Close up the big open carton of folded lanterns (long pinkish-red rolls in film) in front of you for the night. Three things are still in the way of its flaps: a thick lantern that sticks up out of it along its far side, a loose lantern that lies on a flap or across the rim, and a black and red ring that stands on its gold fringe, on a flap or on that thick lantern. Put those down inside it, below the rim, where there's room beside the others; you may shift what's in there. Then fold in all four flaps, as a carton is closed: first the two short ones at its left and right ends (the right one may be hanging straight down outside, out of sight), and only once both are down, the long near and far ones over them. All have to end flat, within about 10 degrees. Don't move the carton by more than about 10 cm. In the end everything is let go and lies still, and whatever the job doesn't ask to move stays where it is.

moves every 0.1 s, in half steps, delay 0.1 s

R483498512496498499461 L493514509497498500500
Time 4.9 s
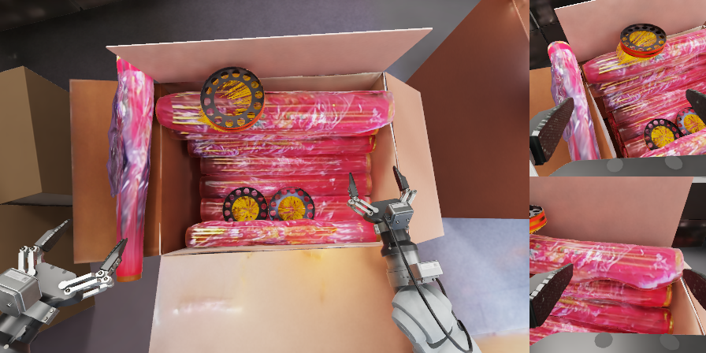C582 R555651278485527595599501515101e617661137 L426611246525557578596498471101e418522109

R466498524490496497461 L484526520493496502500
R429488551484490495471e485504628 L471554543485490503500
R401484570478486493490e519442689 L457576560479486504500
R388476582477484490500 L454592568475484503500
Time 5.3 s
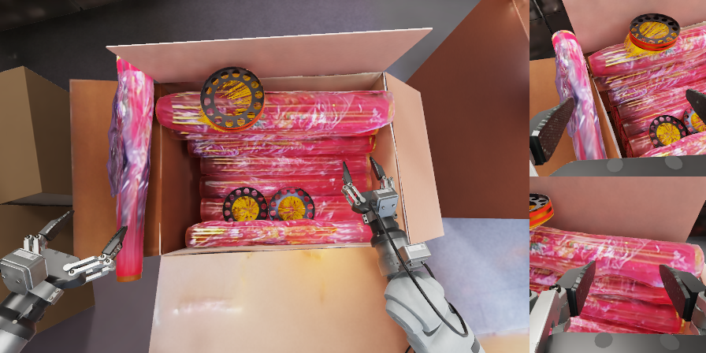C582 R545652284481538591598501520063e615660152 L421618251520563575597498476101e415521119

R394478585476486486500 L451592571473484504500
R391480585474486487500e480356692 L451592574473486504500
R395476587476486486500e461344671 L450592575475486506500
R401478590476488486500 L447594576475484506500
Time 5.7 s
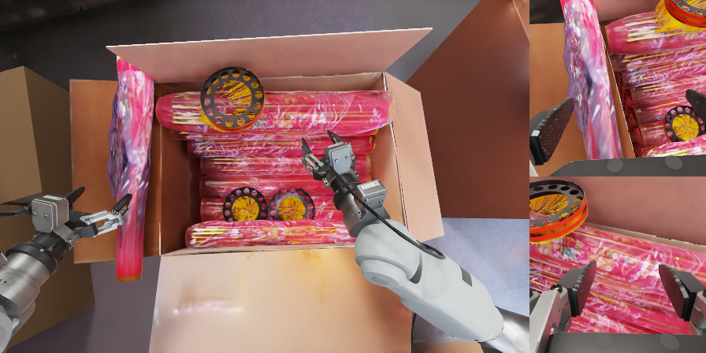C582 R521649299474556578595501531063e614636191 L411637265510576564599497488101e410521146

R402480591476488486500 L450594575476484504500
R409482586477488487500e412322601 L452584569478486505500
R424480585479492488500 L456576562479486504500
R456484568487498490500 L469552549486490504500
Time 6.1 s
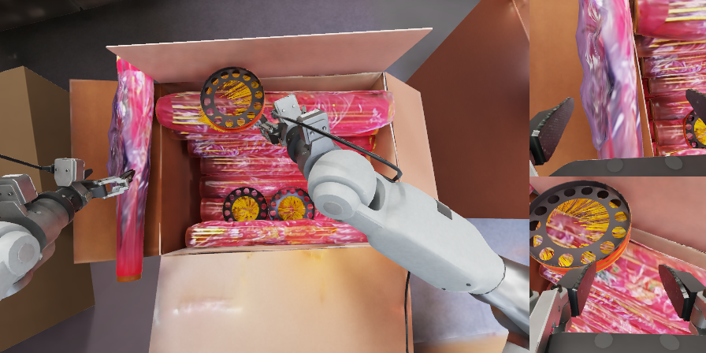C582 R497647313470572562591502542063e599606215 L402654278501586551600498500101e409528171

R481486549493500492500e440400521 L478534534492494504500e488534541
R498500524495500496500e471442508 L492514517e484518513
R508494516 L499504507
R508500506
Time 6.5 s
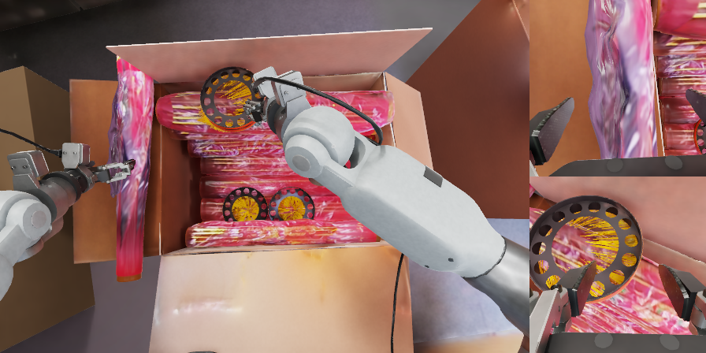C582 R492645320472576558590501543063e588588221 L398660283498589546600500504101e409534180

hold
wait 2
R498510509 L498516509
R493522518 L498532516
R488546531e463492511 L498562532
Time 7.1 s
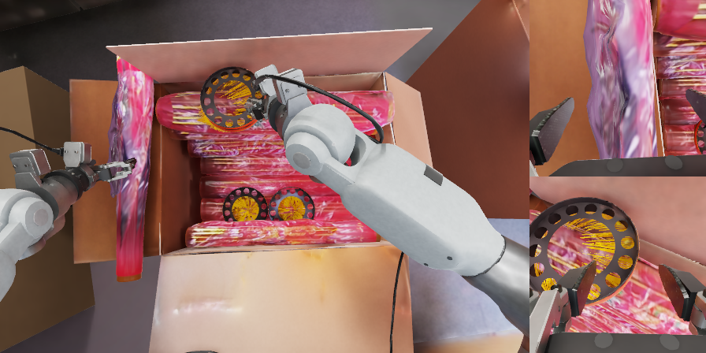C582 R492646322472576558590500543063e586587221 L398662285498589546600500504101e408535182

R485560542e449492516 L498580544e478564557
R489558545 L499582540e475568554
R492550545 L499570537
R494542531 L499550530
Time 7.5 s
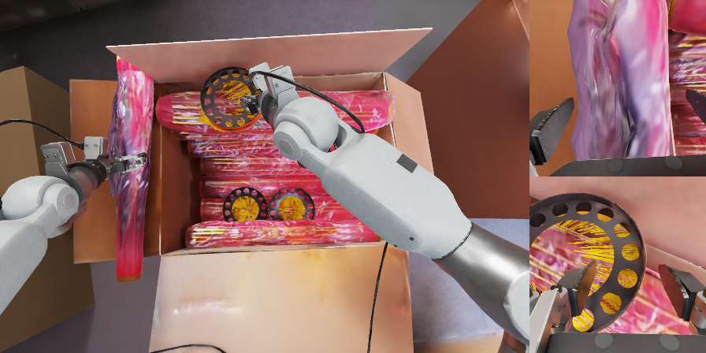C582 R487657330471576558590500544063e578588224 L398678293498589546600500504101e405546191

R497532523e467492507 L499538520
R500514513500502497460e478482503 L503516512501502498460
R505502507501500496460 L505504507501502498460e490510500
R503496502501500498460 L502498504500500500460e491504495
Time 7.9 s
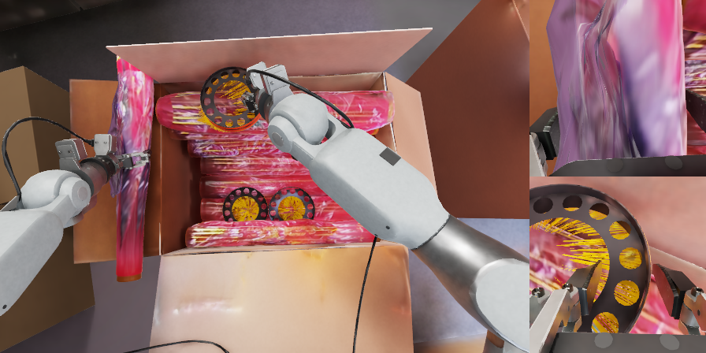C582 R487662332472577558590500543043e573588225 L398683295498589546600500504084e405551196

R502500501500500500466 L499500502500498500460
R502500501500500500466 L499500502500500500460
R502500501500500500466 L499500502500500500460
hold
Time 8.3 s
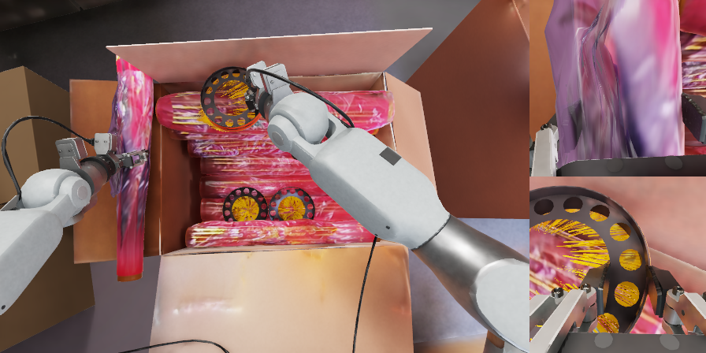C582 R487661333472576558590500543034e573587225 L398682295498589546600500504075e404551194

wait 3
R505484491 L494478495
R508470481 L489458488
R519456477500496500490 L487430462503504500490
R526454474502492501490e541448481 L490414436503510500490
R556468481502486501490e557448474 L503432400501516498490
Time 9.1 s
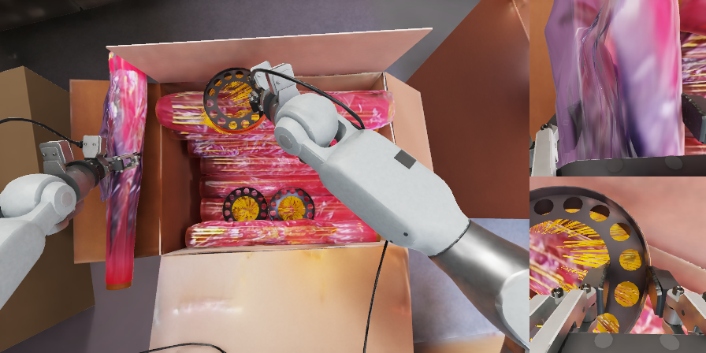C582 R490656329472577557590500545034e579584223 L395674290499589546600501501075e402545187

R580484487501478498490 L516452380501520498490
R596496492500476497490 L542472380498536499490
R593496492500478500490 L562476396498550499490
R587494490500478500490e545468469 L584480421500560497490
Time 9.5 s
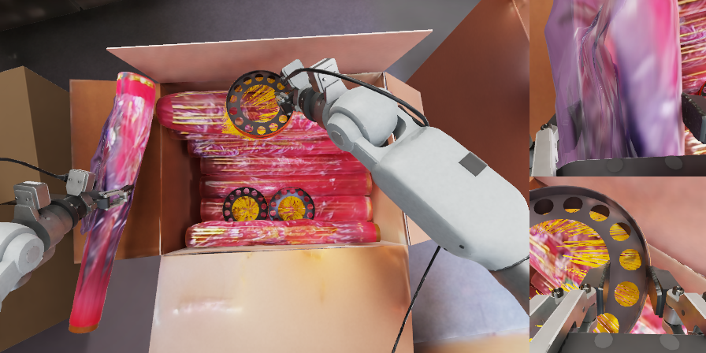C582 R506653327463576553581499558034e591577217 L400666268508589545598501480075e398535169

R587496493500478500490e535466472 L594484434500568497490
R589494497501482498490 L606488447498572499490
R590494500501486498490 L609490456500570500490
R581496495500492500490 L622492472500562500490
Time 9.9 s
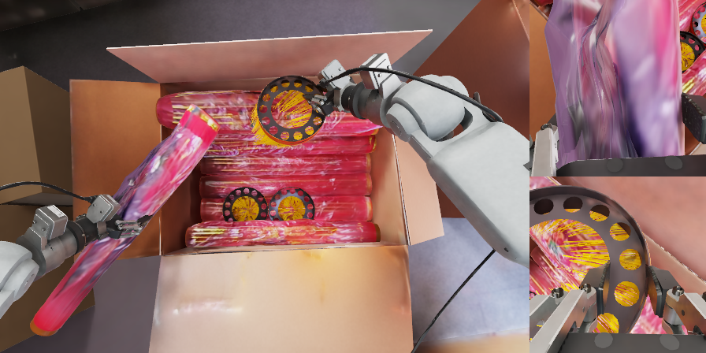C582 R525653324455577545570500571034e600573211 L421663254531589533572501431075e400532165

R577496497 L630496478500554500490
R574498497e526484477 L641498487500554500490
R569500496e522484479 L646500493498554499490
R571500495 L648502500498554499490
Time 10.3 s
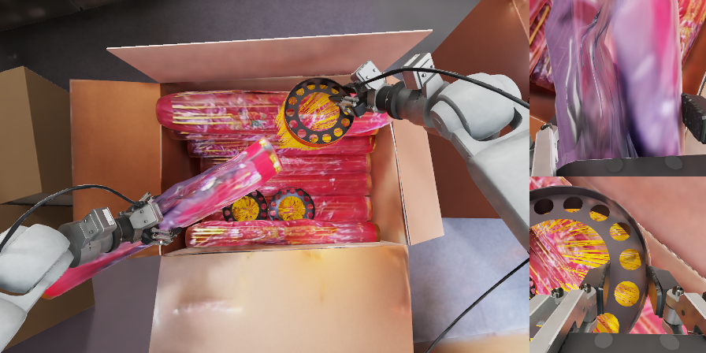C582 R538653323454577545570500572034e605572207 L444663251539590520546500411075e405532172

R571500495 L647502505500552500490
R568500495 L647504507500542500490
R568498495 L645506511500532500490
R557498496 L645508513500520500490
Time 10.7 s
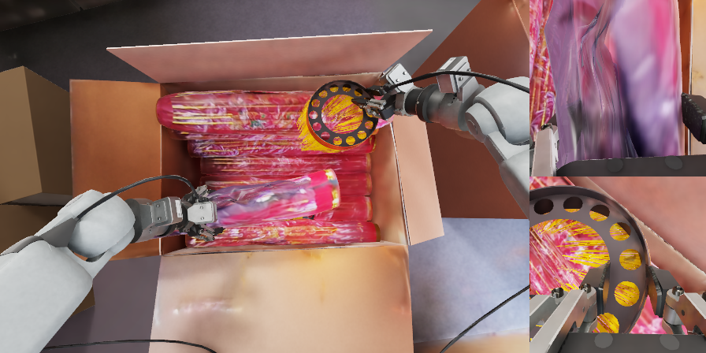C582 R552653322454577545570500572034e610572204 L472664252543590507516500401075e417533186

R541498500 L644508515500514500490
R517496501 L643510517501512498490
R506496502 L639512518501510498490
R497496500e493486499 L608542515500508500490e531552561
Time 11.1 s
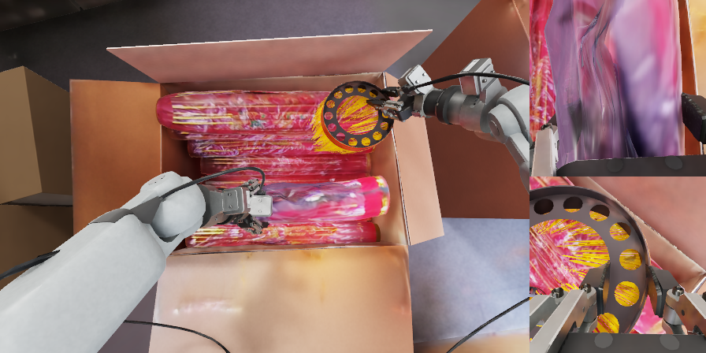C582 R559654321454577545570500571034e612572202 L503667255544590502506499400075e432538199

R497496500e492484501 L581568511501506498490e507570565
L542606502
L518626497
L503642492e495606560
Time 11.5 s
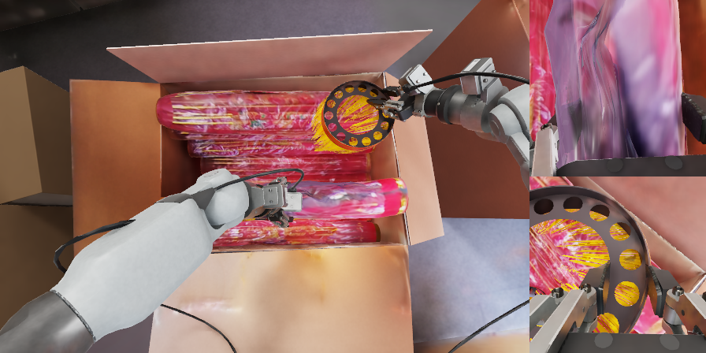C582 R559653321454577545570500571034e612570202 L513683257544590502504501400075e436550210

L499644494e489616555
L504636495
L507632498
Re492488501 L504614498
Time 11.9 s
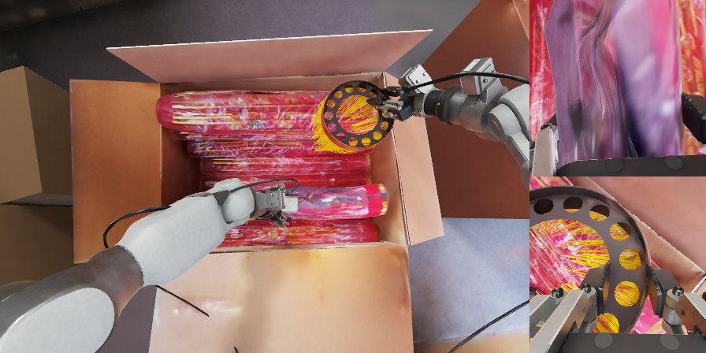C582 R559653321454577545570500571034e611570202 L513711257544590502504500400075e436571220

Re492486501 L500594497e488594518
L502564501e475576508
L506544502
L510520503
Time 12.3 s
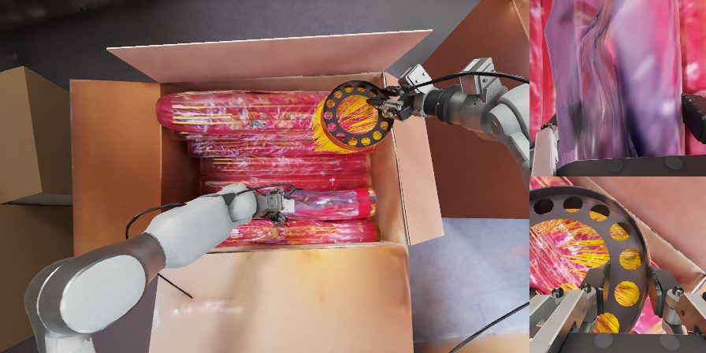C582 R559653321454577545570500572034e610569202 L512729256544590501504500400075e435586224

L506504502
L506498502
L504498501
L504498501
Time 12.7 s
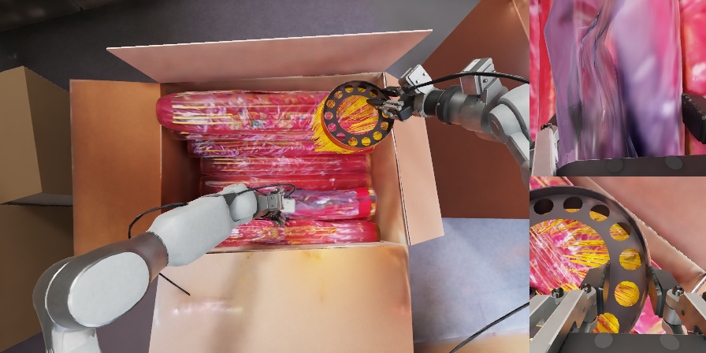C582 R559653321454577545570500571034e610569202 L512730256544590501504499400075e435589224

L504498501
L504498501
L504498501
L504504501
L504508501
L500500500
L500500500
L498498499
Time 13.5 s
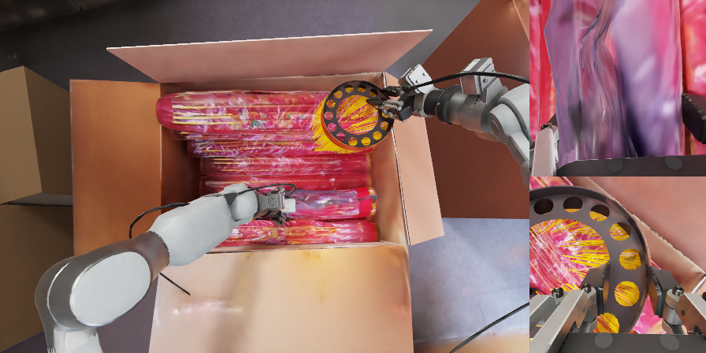C582 R559653321454577545570500571034e610569202 L513730257544590501504500400075e436589224

hold
L497496498
L497496498
L497496498
L497498498
L497498498
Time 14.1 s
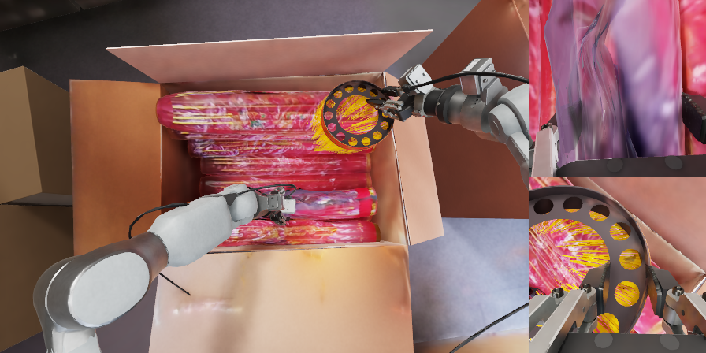C582 R559653321454577545570500571034e611568202 L513730257544590502504500400075e435589224

R503502480500502500490 L497498498500500500514
R504502460500506500490 L497498498500500500514
R507504434500508500490 L491488498500500500513
R503506416500506500490 L487480500499500502505e461500492
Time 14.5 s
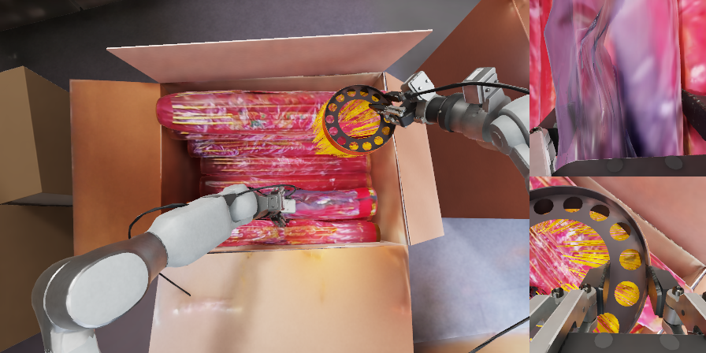C582 R561653315456576548573499568034e616567195 L512729256545589502504500400087e433587223

R501508409499506502490 L468442498e441470481
R499510408497506500490 L461408497
R500512410499506502490 L452384500
R500514413499506502490 L446380500
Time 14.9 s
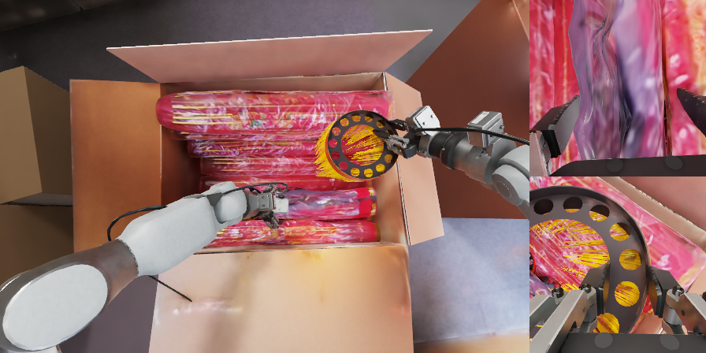C582 R562654298459576550577499564034e627567181 L505713256544590501504500400088e423578218

R503524413497506500490 L450380514504500501513
R500526416500506500490 L458380530512498502513
R502530417500506500490 L470380548516498502509e487410452
R500534416500506500490e532530434 L476380555516498505500e503414454
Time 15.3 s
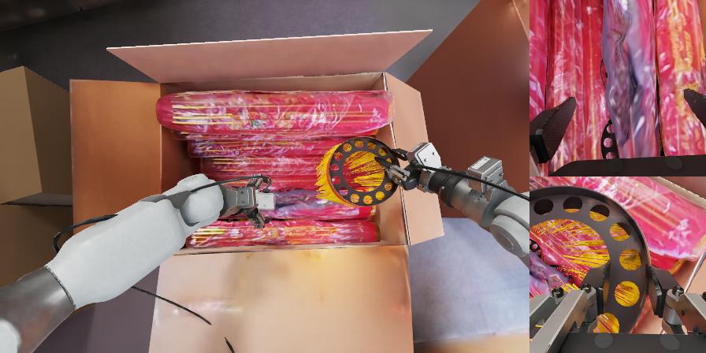C582 R564660282462576552580499560034e635573167 L496690262544590507505506400100e416561209

R501538422500506500490e527534437 L480384563519498508500
R500540426499506502490 L482390568521498506500
R500550439 L483410579519498505500
R499556450500504500490 L483424599519498505500
